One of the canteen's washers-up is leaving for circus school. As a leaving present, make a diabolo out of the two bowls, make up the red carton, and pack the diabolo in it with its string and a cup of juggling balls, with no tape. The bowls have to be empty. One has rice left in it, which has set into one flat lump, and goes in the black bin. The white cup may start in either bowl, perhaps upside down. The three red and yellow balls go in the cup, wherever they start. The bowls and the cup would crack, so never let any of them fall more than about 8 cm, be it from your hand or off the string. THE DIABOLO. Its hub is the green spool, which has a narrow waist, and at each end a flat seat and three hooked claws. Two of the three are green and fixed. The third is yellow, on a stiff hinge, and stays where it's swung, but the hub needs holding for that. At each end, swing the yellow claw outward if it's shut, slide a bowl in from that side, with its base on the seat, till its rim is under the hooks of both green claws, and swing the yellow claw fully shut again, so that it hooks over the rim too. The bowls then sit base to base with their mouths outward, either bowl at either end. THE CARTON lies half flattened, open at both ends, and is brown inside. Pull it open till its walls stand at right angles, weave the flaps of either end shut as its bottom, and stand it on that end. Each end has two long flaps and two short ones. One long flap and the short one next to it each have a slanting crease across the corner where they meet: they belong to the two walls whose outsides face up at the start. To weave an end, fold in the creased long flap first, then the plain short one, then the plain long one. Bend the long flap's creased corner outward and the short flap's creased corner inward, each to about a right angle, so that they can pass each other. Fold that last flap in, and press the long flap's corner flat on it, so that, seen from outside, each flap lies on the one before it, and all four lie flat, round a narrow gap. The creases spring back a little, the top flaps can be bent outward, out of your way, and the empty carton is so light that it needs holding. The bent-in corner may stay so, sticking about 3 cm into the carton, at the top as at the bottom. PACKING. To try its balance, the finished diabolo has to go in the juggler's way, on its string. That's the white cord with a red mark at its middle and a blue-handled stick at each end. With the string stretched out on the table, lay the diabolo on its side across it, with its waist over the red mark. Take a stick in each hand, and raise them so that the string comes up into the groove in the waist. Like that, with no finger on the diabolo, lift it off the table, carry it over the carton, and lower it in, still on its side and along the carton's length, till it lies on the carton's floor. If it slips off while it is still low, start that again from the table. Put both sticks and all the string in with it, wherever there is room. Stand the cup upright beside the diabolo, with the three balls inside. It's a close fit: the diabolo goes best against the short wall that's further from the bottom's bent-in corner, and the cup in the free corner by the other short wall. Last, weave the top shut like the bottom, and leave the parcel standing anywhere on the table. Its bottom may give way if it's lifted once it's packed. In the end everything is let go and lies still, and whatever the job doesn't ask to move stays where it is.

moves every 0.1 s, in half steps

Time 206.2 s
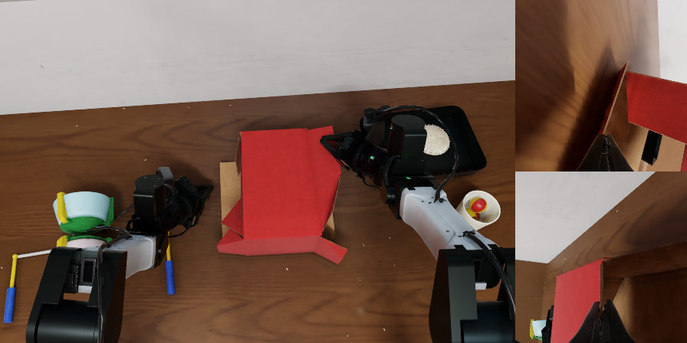C561 R530686370431538561547588498002 L474716360550547572527412539000

R496500498 L490542481494494501500
R496500498 L490542481492496501500
R496500498 L492540481492496501500
R496500498 L494536481494496501500
L491528483496496500500
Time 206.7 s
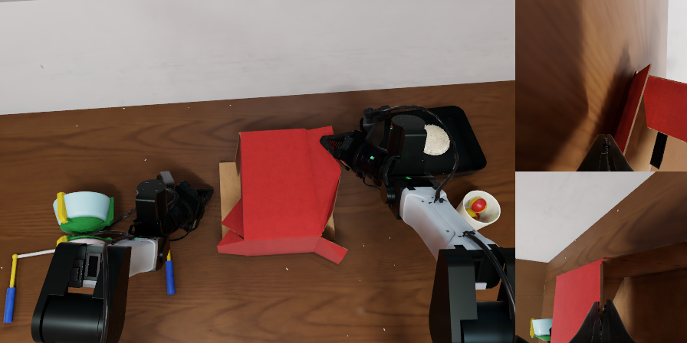C561 R530686370430538561546589498002 L473721360550548572527412540000

L493524483494496501500
L493520483494496501500
L493520483494496501500
L493520483494498501500
L493520483494498501500
L493518483494498501500
L493518483494498501500
L493520483
L493518483
L493520483494498501500
L493520483494498501500
L493520483494496501500
L493520483494496501500
L493520483494498501500
L493518483
L493518483
L493520483
L493520483494496501500
L493520483494496501500
L493520483494496501500
L493520483
L493520483
L493518483
L495518484
R500512500 L512520481488498505500
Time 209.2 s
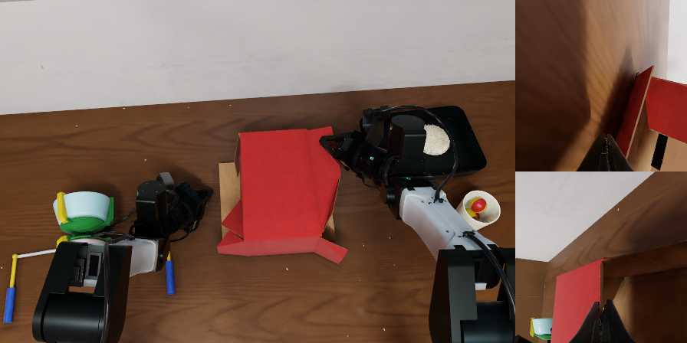C561 R530686369430538561546589499002 L473722359549549572527413541000

R500526500 L530522480483498511500
R500538502 L547512488487498509500
R502550502 L554490505
R504550504496502496499 L540480505
R506550504495502494499 L538470501
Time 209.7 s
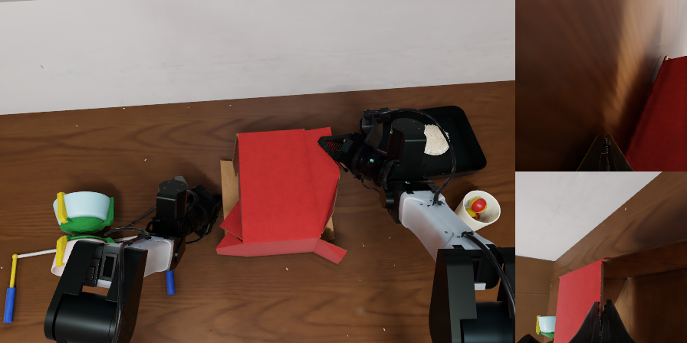C561 R529685369428534561543590501002 L480725358545557569531418548000

R505550514495502494499 L526446500
R504550522495502494499 L512422499
R503550530495502494499 L524414504508500497500
R503546538497502492499 L543412514514500497500
R504542543499502490499 L561430515512500497500
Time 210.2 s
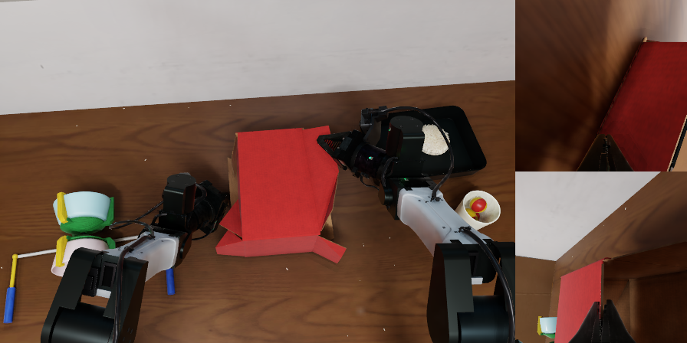C561 R529686370427534560542591500002 L484720357545560567532420551000

R504542543499502490499 L565446512510500497500
R505542535499502490499 L549452510510500495500
R506542527499504490499 L533456509508500495500
R506544521499504490499 L500458496508514495500
R506544521497504490499 L473460486508524495500
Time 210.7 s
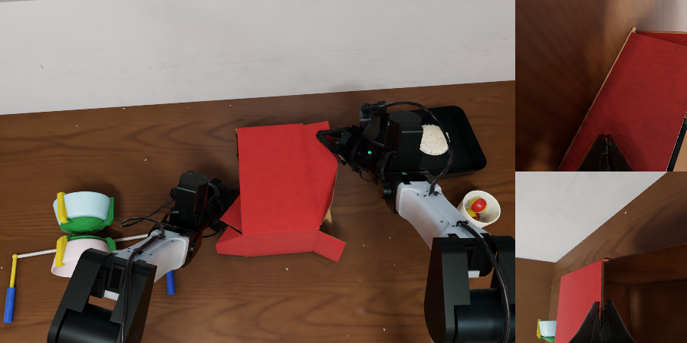C561 R528686373427534560542591500002 L488719358544560567532420551000

R506544521497504490499 L458460478506530497500
R507534515499504490499 L438460469508534499500
R507526511499504490499 L431464462510536501500
R507520507497504490499 L438468456510536501500
R508510501499504490499 L461472434510530499500
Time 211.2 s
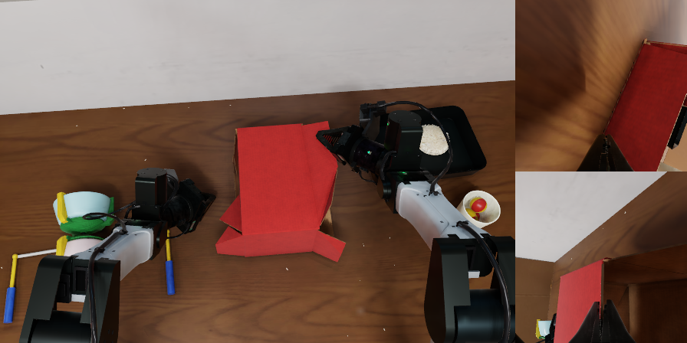C561 R528686373428535560544590500002 L474717353553561559538421548000

R508502497499504492499 L483472416512524499500
R508498497497504494499 L493474413510518499500
R508500497 L497474415510512499500
R508500501 L495476413510508499500
R510500503 L493480417508504499500
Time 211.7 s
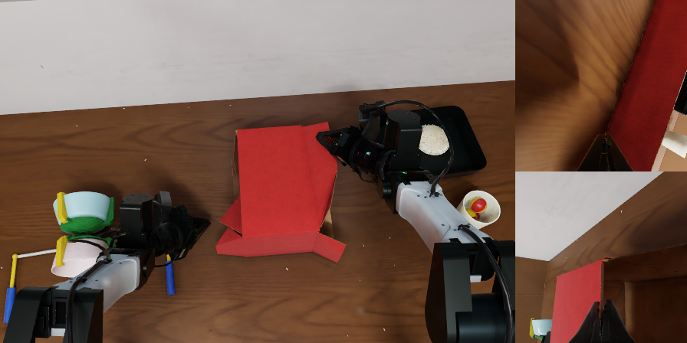C561 R528686372429537560547588500003 L474716338558560555541420543000

R510500503 L493482415508504499500
R508500503 L491484413506502499500
R508500503 L493486417
R508500503 L508486430506502501500
R508500503 L521488442506502501500
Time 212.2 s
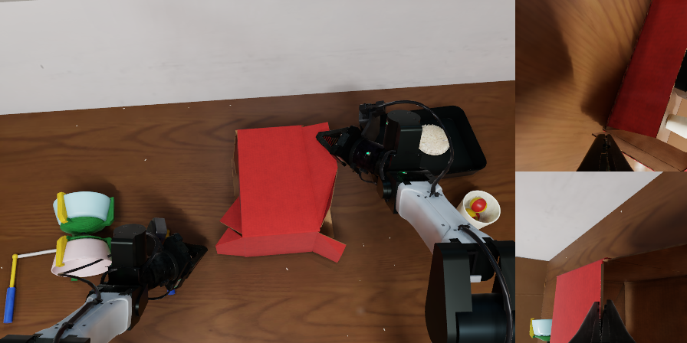C561 R528686372429537560547588500003 L474714322559559555542419542000

R508500503 L526492450
R508500503 L517496465
R508500503 L516498479
R508500503 L517496489
R508500505 L521496490
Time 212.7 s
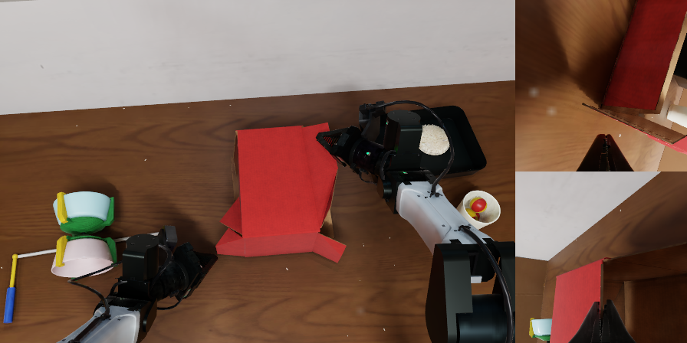C561 R528686372429538560547588500003 L479714318560558555543419540000

R508500505 L515498491
R508500505 L513498491
R508500505 L511500491
R508500505 L513500491
R508500505 L511500491
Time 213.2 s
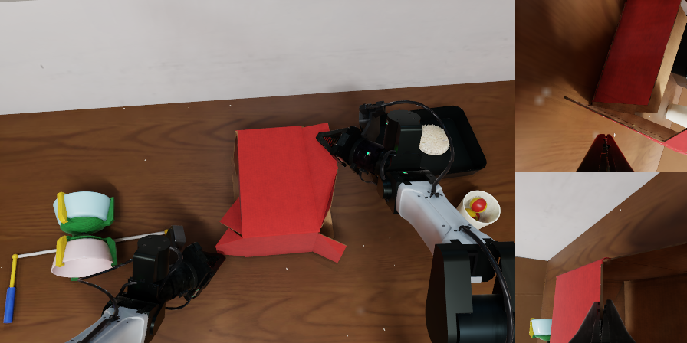C561 R528686372429538560547588500003 L483713317560558555542419540000

R508500505 L505502492
R506500504 L499502494
R502500502 L497502494
L497502492
L497502492
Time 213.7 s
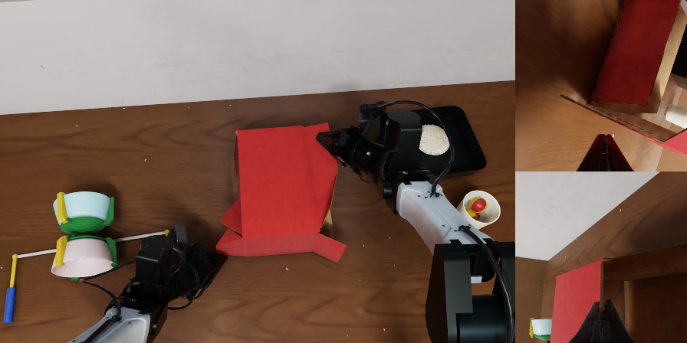C561 R528686372429538560547588499002 L484713318559558555542419540000

L497502492
L497502492
L497502492
L497502492
L497502490
L499500492
L500494498
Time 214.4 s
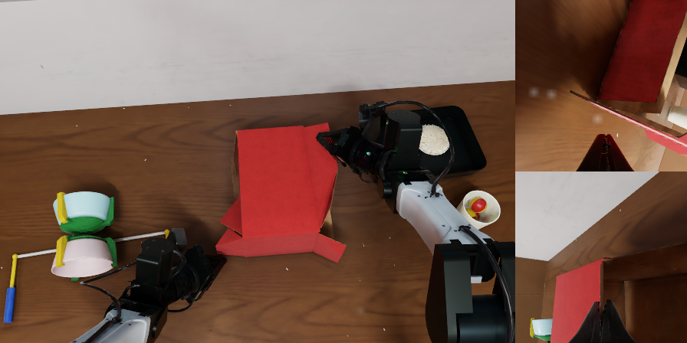C561 R528686372429538560547588499002 L483714317559559555542419541000

L500492500
L500492500
L500492500
L500492498
L500494498
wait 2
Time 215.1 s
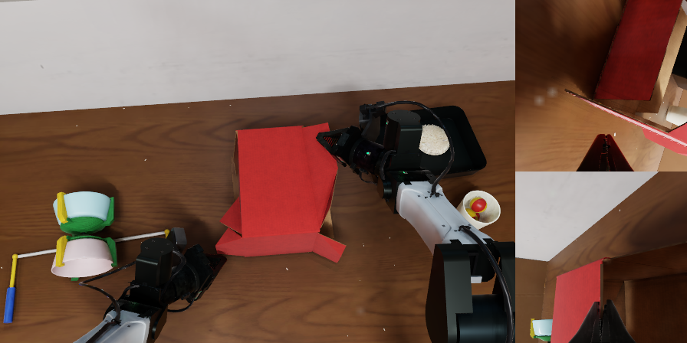C561 R528686372430538560547588499002 L483713317559558556542419540000

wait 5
L500496522500498498500
L502492544
L509490563
L512492573
L522498566
L533498563
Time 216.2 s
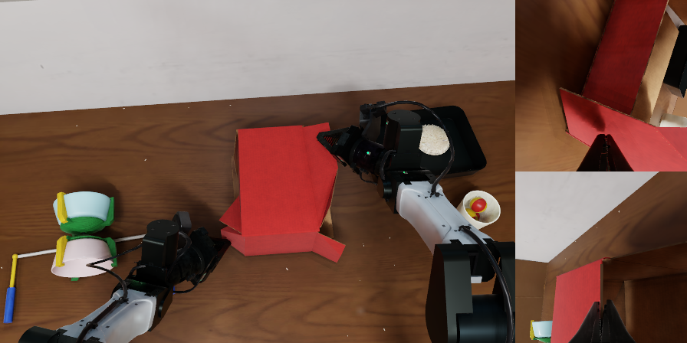C561 R529686372430538560547588498003 L486712326559558557541418540000

L548500552
L557500543
L546498530
L528498521
L495494512505514492500
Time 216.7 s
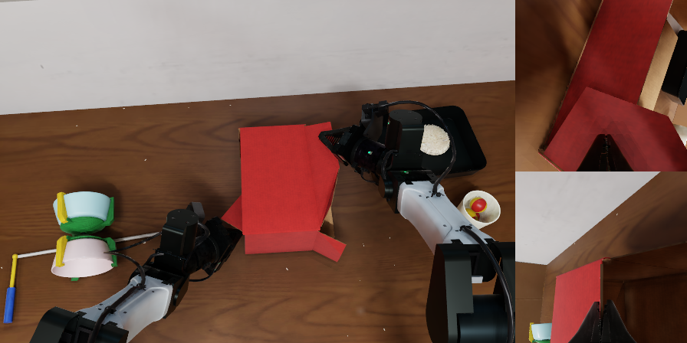C561 R530686372431538561547588497003 L492712331557559558542419541000

R496500498 L470488503507530485500
L452484496510544481500
L443486489512550481500
L449484484514556479500
L451476484520560476500
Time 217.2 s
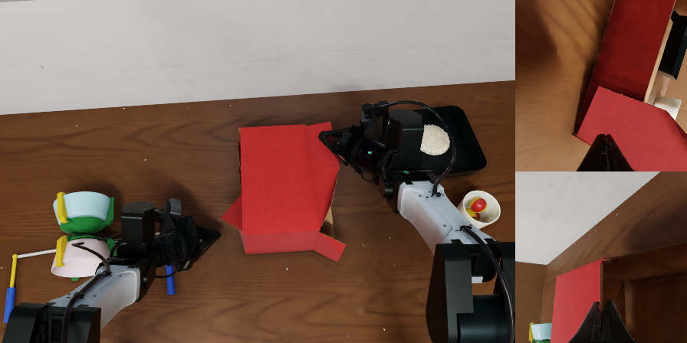C561 R530686372431538561547588497003 L479711329572553545540415535000

L457452490524558476500
L462430497530554475500
L481396512536540479500
L494382526537526485500
L504376528529514488500
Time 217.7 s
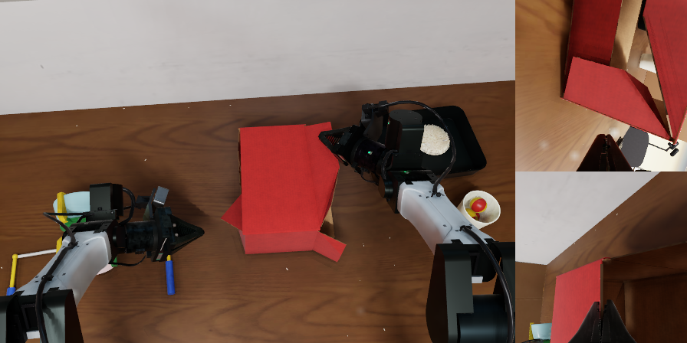C561 R530686372431538561547588497003 L473699326585544528538411525000

L502366528523508492500
L500396524521506494500
L498434518519504494500
L499468508511504493500
L497478506507504493500
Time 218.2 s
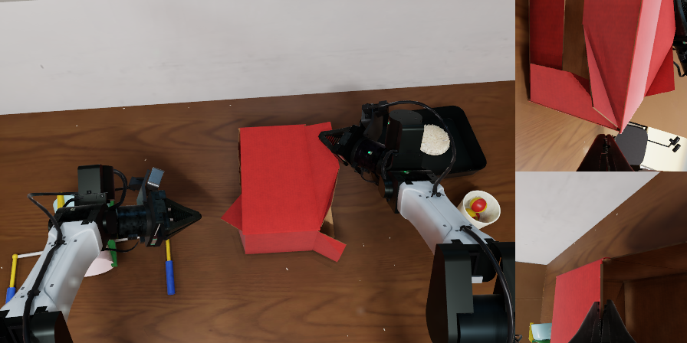C561 R530686372431538561547588497003 L474687329586542530538409518000

L517482512507504493500
L537486515509502493500
L551492514503502494500
L550504500491500493500
L538506501488498495500
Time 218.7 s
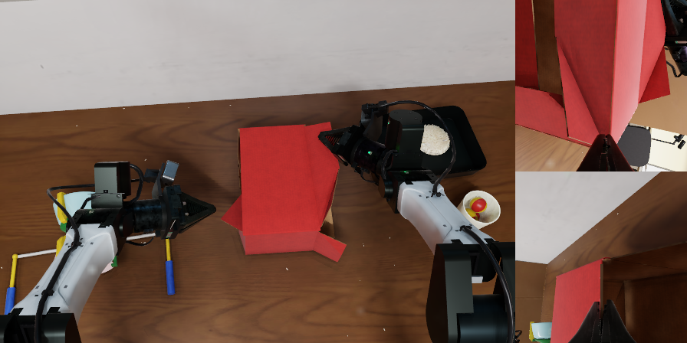C561 R529686372431538561547588498003 L481686332587538531537408510000

L520504500488498495500
L516504499490498497500
L514504503494498497500
L518506502
L518508502
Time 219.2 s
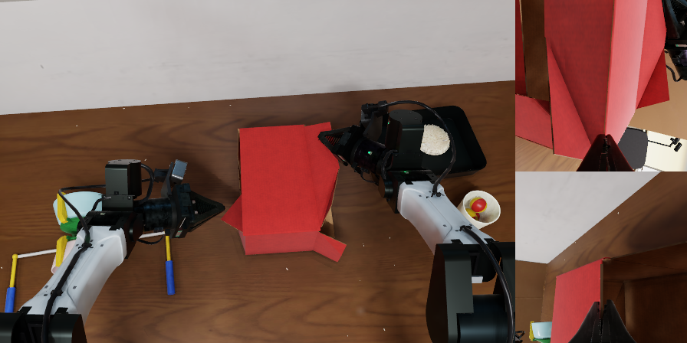C561 R529686372430538561547588498003 L485686333587538531536408512000

L516508501
L516508501
L512510501
L508510499
L502512498
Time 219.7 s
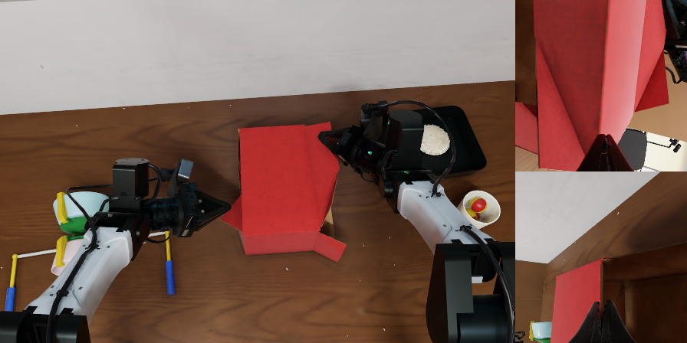C561 R529686372430538561547588498003 L488686333587538531536408513000

L500510498
L500510498
L502508500
L502508500
L502508500
L500508500
L500508500
L500508500
L500508500
L500508500
L500508500
L502508500
L500506500
hold
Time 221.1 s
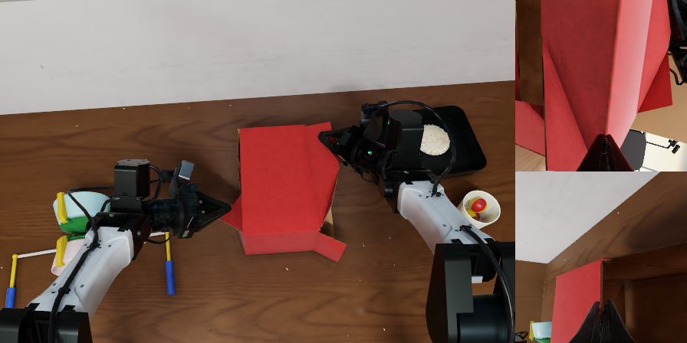C561 R529686372430538561547588498002 L488687333587539531536408515000

hold
hold
L501514490
L499530484
L498546476
L496550472496502500500
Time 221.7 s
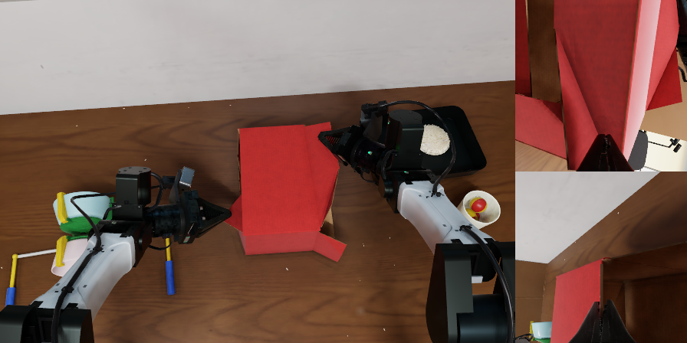C561 R529686372430538561547588498002 L488692331587538531535408514000

L500550472
L502546474
L506546474
L510546473
L510532479
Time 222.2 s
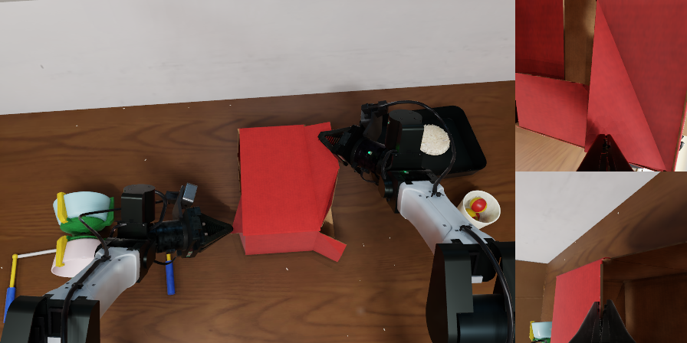C561 R529686372430538561547588498002 L488700327588537530535407513000

L507520487
L504508494
L502506498
L502506496
L502506496
L512512495
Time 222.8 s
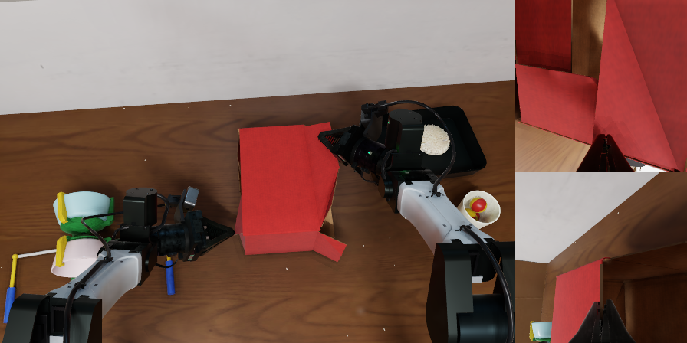C561 R529686372430538561547588498002 L489701326588537530535407513000

L521518492
L531520491
L535520491494500501500
L531518493492500501500
L527514494492498501500
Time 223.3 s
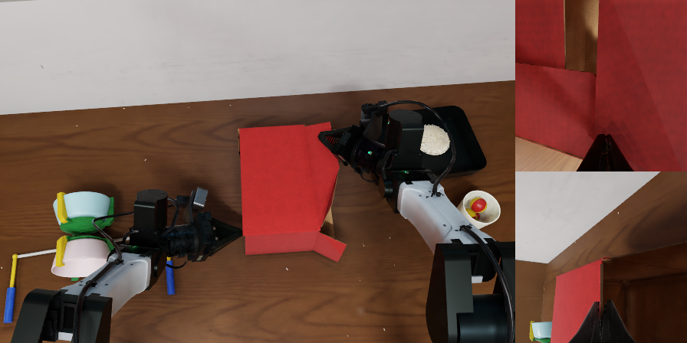C561 R529686372430538561547588498002 L493702326588536530535407511000

L525514494494498501500
L531512493
L533510493494502501500
R494500497 L537510491494502501500
R490500497 L535508489496504502500
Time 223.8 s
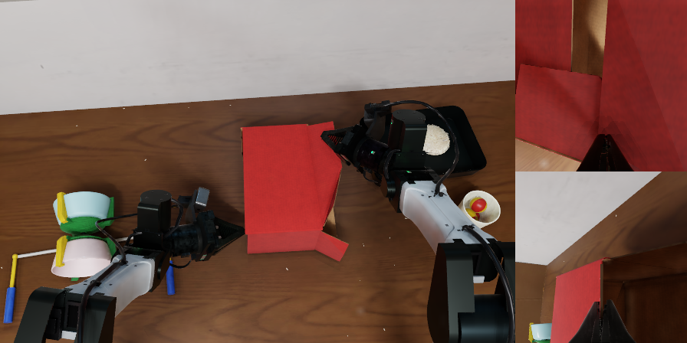C561 R531686373431538562547588498002 L494703327587537533534407514000

R488500497 L533508489496506502500
R484500497 L529506486496506500500
R484500497 L529506486496508500500
R484500497 L529506486496508500500
R484500497 L529506486498508500500
R484500497 L529504484498508500500
R484500497 L529504484498508500500
R484500497 L529506484498508500500
R484500497 L529504486498508500500
R484500497 L529504484498508500500
R484500497 L529504484498508500500
R484500497 L529504484498508500500
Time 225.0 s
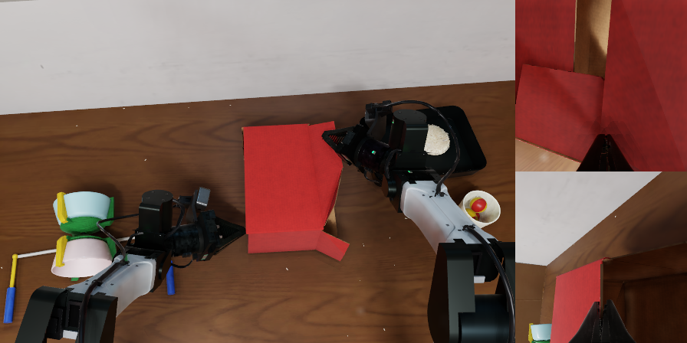C561 R531686373431538562547588498002 L495703328587537533535407514000

R484500497500496502540 L501500490498508502500
R484500497500496502540 L470494493498508502500
R486498495500496502528 L455484504504506500500
R513472489502498502505 L434464524516504497500
R534454483 L424456526518504498500
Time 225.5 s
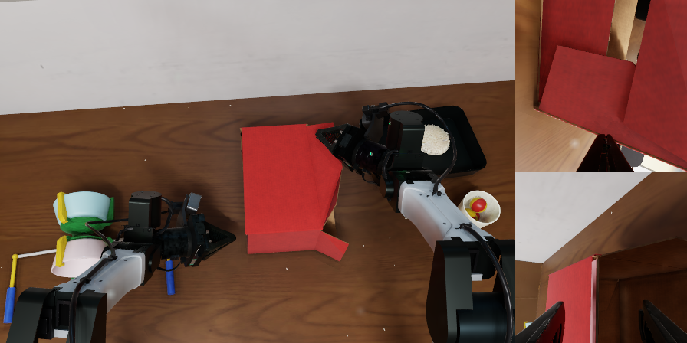C561 R531689372431541560549587496045 L487705325587541527536410524000

R544440480 L430456520520506500500
R556412481510498505500 L430448516526506500540
R562386481514498505500 L429442510528506502540
R556378483518498506500 L431440510528504502525
R557398487520494504500 L437424509537502509500
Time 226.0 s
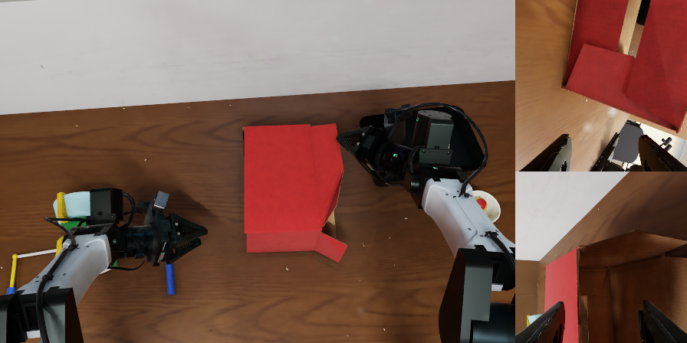C561 R542685368432545558549587491045 L473701324586542527535410526040

R560428483516492501500 L441410505543498514500
R566452484512490501500 L440398499545496518500
R547454488514492501500 L455416504539496515500
R541472489512488499500 L449428504536494521500
R540502483506486499500 L442434495530492525500
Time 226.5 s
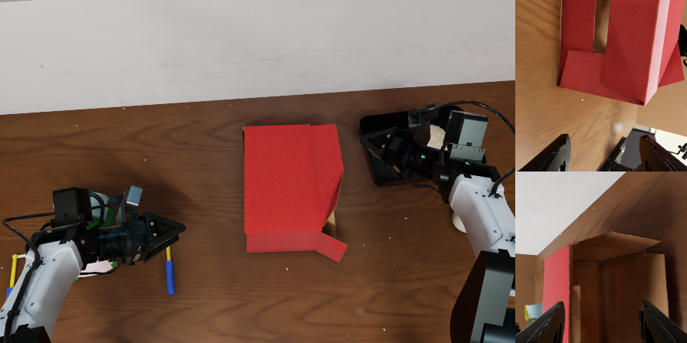C561 R553684365431546555551585493045 L463689322583543536540410515041

R552522484504486498500 L428424492532488529500
R541512491506490499500 L446432501532492525500
R521516484506488499500 L444446497532494527500
R506520474506484497500 L435458488527492530500
R503536466502484496500 L421460483529488535500
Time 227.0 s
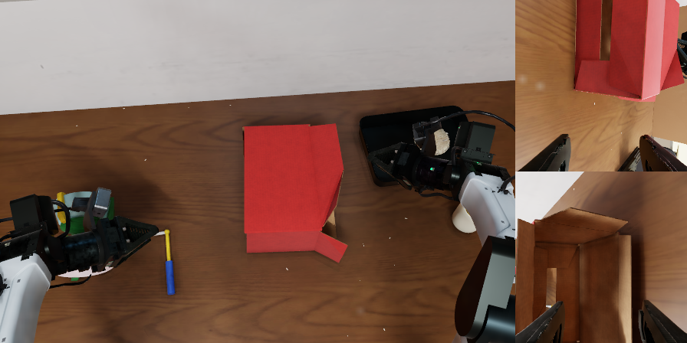C561 R558694360429551548556583494045 L452682319574548547550414510041

R497554468498486496500 L417462485533488539500
R487568467494486497500 L417472483531488539500
R481576464490488497500 L420484479527490538500
R466576473490490497500 L420496473523490538500
R453572484492492497500 L423504467519490540500
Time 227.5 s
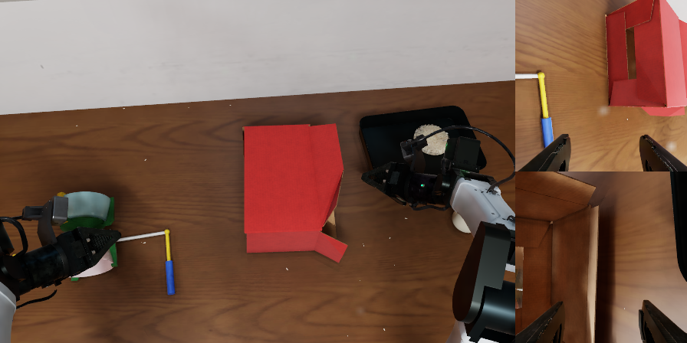C561 R556708356428556541561579497045 L435680316559553561565424503041

R440566493492492499500 L423508465517490540500
R457544490490496503500 L421508463513490541500
R479522488490502505500 L417510463510490543500
R495502490494506505500 L423510463509492541500
R497496492494506505500 L421510463507492541500
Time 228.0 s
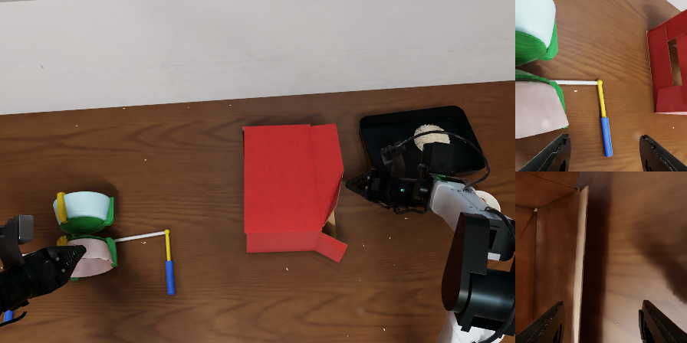C561 R551716356428559537563578499045 L418683311541559569579439505041

R495496490494504505500 L419512461504492543500
R495492492494504505500 L421510461504492543500
R495492492495504508500 L421518463502494542500
R495492492495504508500 L419524465500494542500
R495492492495504508500 L419530463496494542500
